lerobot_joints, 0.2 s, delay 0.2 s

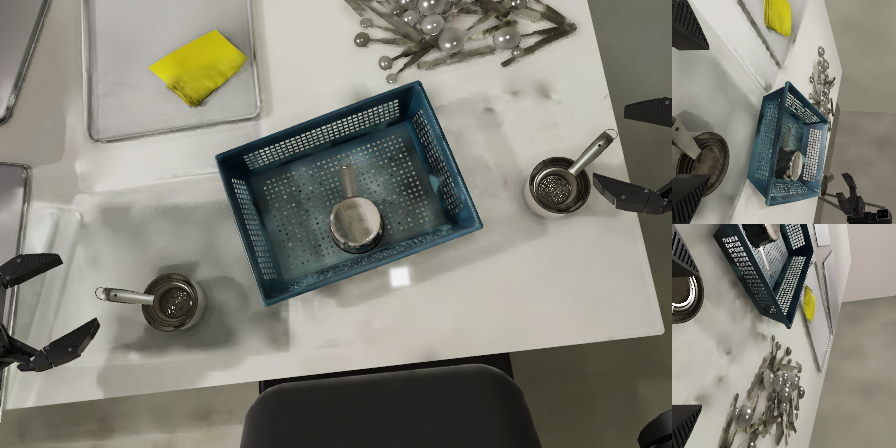R joints 22 -29 -33 -104 -18 12 78, 388 -346 96, 52 76 -38, 81 -58 -4, 108. L joints 29 28 47 -102 19 6 -94, 273 393 114, 45 -79 -41, -86 -51 4, 108. Camera 151 -17 857, 21 7 -97, -11 -99 -9
{"right_j1.pos": 21.8, "right_j2.pos": -28.6, "right_j3.pos": -32.8, "right_j4.pos": -103.7, "right_j5.pos": -17.7, "right_j6.pos": 11.9, "right_j7.pos": 77.8, "right_grip.pos": 100, "left_j1.pos": 28.7, "left_j2.pos": 28.4, "left_j3.pos": 46.9, "left_j4.pos": -102.4, "left_j5.pos": 18.5, "left_j6.pos": 5.7, "left_j7.pos": -93.6, "left_grip.pos": 100}

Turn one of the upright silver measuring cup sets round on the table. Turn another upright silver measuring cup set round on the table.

{"right_j1.pos": 12.3, "right_j2.pos": -33.1, "right_j3.pos": -26.8, "right_j4.pos": -86.7, "right_j5.pos": -19.0, "right_j6.pos": 0.3, "right_j7.pos": 88.6, "right_grip.pos": 100, "left_j1.pos": 28.0, "left_j2.pos": 33.8, "left_j3.pos": 39.2, "left_j4.pos": -91.0, "left_j5.pos": 24.7, "left_j6.pos": -7.2, "left_j7.pos": -98.1, "left_grip.pos": 100}
